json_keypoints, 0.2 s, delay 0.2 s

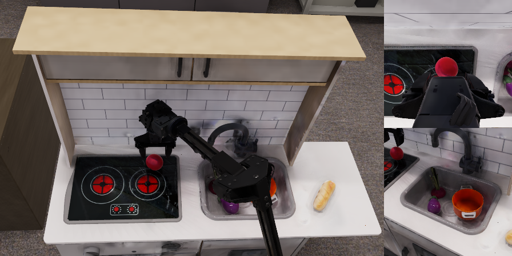R 345 238 74, 0 0 -100, -3 -100 1, 54. Camera -193 257 858, 61 -12 -78, -9 -99 8
{"arm": {"points": [345.7, 239.0, 194.0, 346.6, 275.6, 73.9, 344.0, 201.3, 74.2]}}

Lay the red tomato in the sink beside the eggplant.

{"arm": {"points": [346.6, 238.0, 171.7, 346.6, 276.2, 51.8, 344.1, 200.7, 51.6]}}
